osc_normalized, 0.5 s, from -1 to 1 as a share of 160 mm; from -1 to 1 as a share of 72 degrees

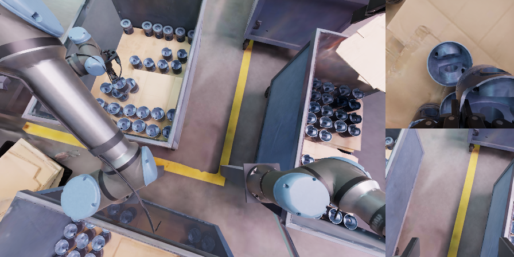R 376 -372 744, 46 1 -89, -2 -100 -2, 87. L 611 481 182, 0 0 -100, -87 -50 0, 7. Camera 100 -1 961, 22 0 -97, 0 -100 0

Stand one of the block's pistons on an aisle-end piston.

[0.000, 0.000, 0.000, 0.000, 0.000, 0.000, -1.00, -0.758, -0.554, -0.001, -0.006, 0.000, 0.386, 1.00]
